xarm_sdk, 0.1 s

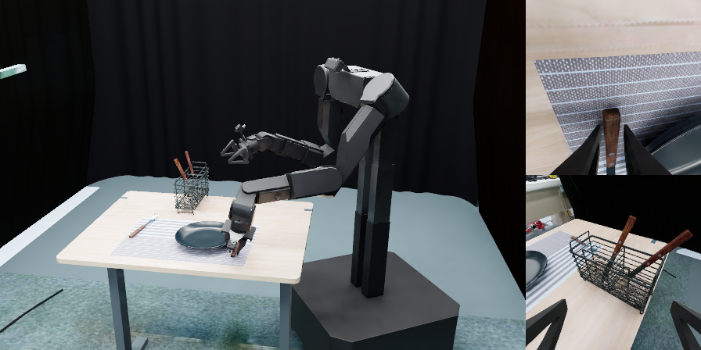R 449 -217 183, 95 3 -32, 3 -100 -1, 99. L 562 245 18, 10 -24 -96, 85 -48 21, 22. Camera 987 1689 829, -32 -88 -34, -94 34 0
right.set_servo_cartesian([448.7, -217.2, 183.3, -178.7, -71.1, 0.3])
right.set_gripper_position(845)
left.set_servo_cartesian([562.3, 245.1, 17.6, 167.5, 8.9, 58.5])
left.set_gripper_position(187)

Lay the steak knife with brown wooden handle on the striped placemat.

right.set_gripper_position(843)
left.set_servo_cartesian([561.2, 248.6, 21.1, 167.7, 8.8, 58.5])
left.set_gripper_position(195)
